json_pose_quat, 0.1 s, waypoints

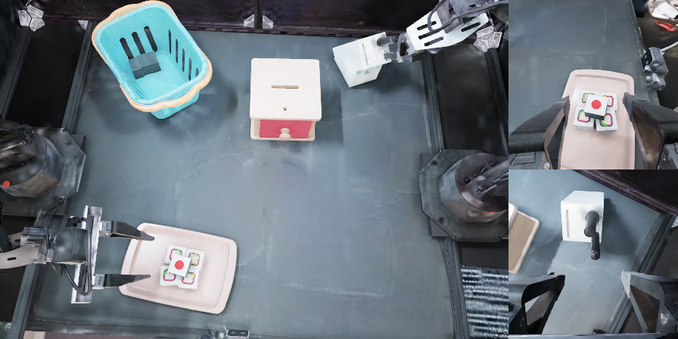R 228 -313 200, 29 17 -94, 45 -89 -2, 61. L -187 168 138, 6 -90 -43, -100 -6 0, 58. Camera -283 -21 827, 36 1 -93, 6 -100 1
{"right": {"position": [0.228, -0.313, 0.200], "rotation": [0.048, -0.959, -0.228, -0.164], "gripper": 0.061}, "left": {"position": [-0.187, 0.168, 0.138], "rotation": [0.367, 0.617, -0.577, 0.390], "gripper": 0.058}}

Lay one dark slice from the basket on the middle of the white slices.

{"done": true}
